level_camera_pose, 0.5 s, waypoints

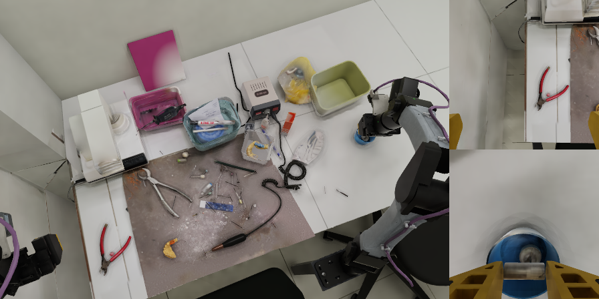R 463 903 444, 0 97 26, 100 -1 2, 27. L -393 643 48, -20 86 46, 93 2 36, 93. Camera 959, 0 92 38, 100 0 0
R616726361500597526600499502027 L402661262480586546593502536093

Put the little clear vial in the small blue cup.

R616729361500597523600500502000
